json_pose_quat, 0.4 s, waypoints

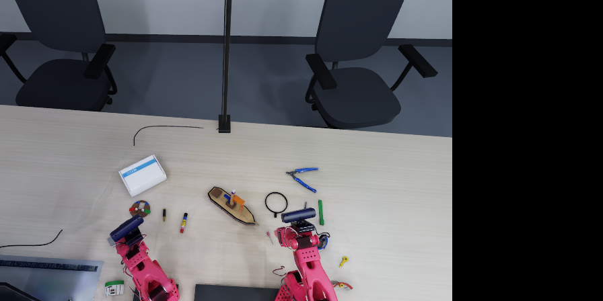R 158 -146 95, 46 11 -88, 23 -97 0, 18. L 137 329 61, 55 55 -63, 48 -83 -30, 14. Camera -105 24 878, 57 0 -82, 4 -100 3
{"right": {"position": [0.158, -0.146, 0.095], "rotation": [0.026, -0.963, -0.112, -0.242], "gripper": 0.018}, "left": {"position": [0.137, 0.329, 0.061], "rotation": [0.239, -0.887, -0.173, -0.355], "gripper": 0.014}}

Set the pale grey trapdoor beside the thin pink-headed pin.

{"right": {"rotation": [0.026, -0.963, -0.113, -0.242]}, "left": {"position": [0.125, 0.366, 0.044], "rotation": [0.241, -0.851, -0.308, -0.351], "gripper": 0.013}}
